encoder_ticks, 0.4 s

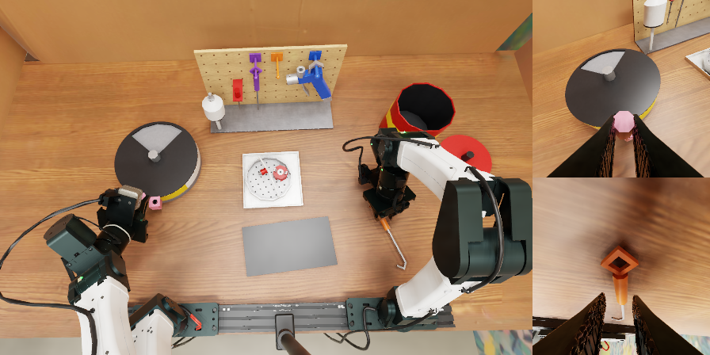R joints 1 108 63 -66 7 -18, 230 -269 32, -36 -13 -93, 34 -94 0, 30. L joints 38 56 20 -7 41 42, 265 319 121, 84 -17 -52, -29 -95 -15, 18. Camera 68 26 801, 34 0 -94, -3 -100 -1
2056,3278,2760,1300,2130,1841,30,2486,2681,2270,1965,2510,2529,18

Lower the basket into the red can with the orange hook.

2052,3290,2715,1346,2134,1834,29,2531,2765,2226,2107,2653,2516,0
